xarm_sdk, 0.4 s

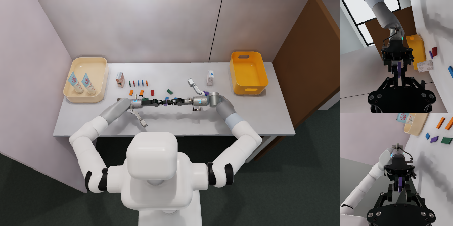R 473 -63 155, 3 100 -6, 30 -6 -95, 27. L 476 -29 151, -1 -100 5, 30 -6 -95, 6. Camera -193 -46 1184, 50 -1 -87, -3 -100 -1
right.set_servo_cartesian([472.7, -62.5, 155.3, -93.6, -17.4, -0.5])
right.set_gripper_position(334)
left.set_servo_cartesian([475.7, -29.4, 151.1, -86.7, 17.5, -179.9])
left.set_gripper_position(76)

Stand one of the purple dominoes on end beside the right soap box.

right.set_servo_cartesian([474.8, -59.2, 157.4, -93.8, -17.7, -0.4])
right.set_gripper_position(326)
left.set_servo_cartesian([474.1, -30.4, 154.5, -86.5, 17.5, -179.7])
left.set_gripper_position(0)
